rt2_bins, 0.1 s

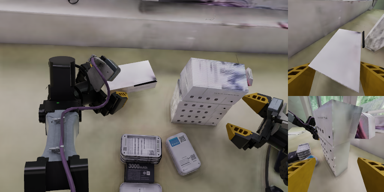R 471 -201 114, 63 77 -6, 77 -63 -2, 92. L 586 114 59, 52 -74 -44, -80 -60 6, 85. Camera 152 199 847, 44 -19 -88, -9 -98 16

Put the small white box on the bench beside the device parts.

0 128 128 128 128 128 128 0 126 133 128 128 128 129 131
